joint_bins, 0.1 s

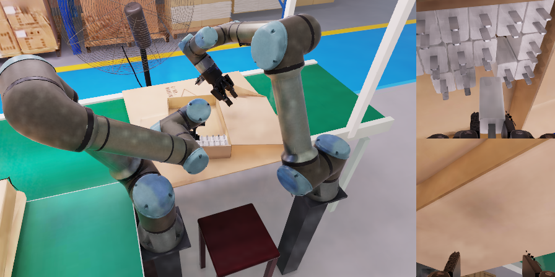R joints 107 -64 83 -68 -109 160, 429 -121 164, -49 -50 -71, 72 -70 0, 60. L joints 12 -115 154 -143 -48 -52, 365 110 140, 70 -2 -71, 24 95 21, 22. Camera -547 330 906, 70 -24 -67, -32 -95 1

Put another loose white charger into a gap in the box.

128 128 128 128 128 128 175 128 129 129 127 128 128 0
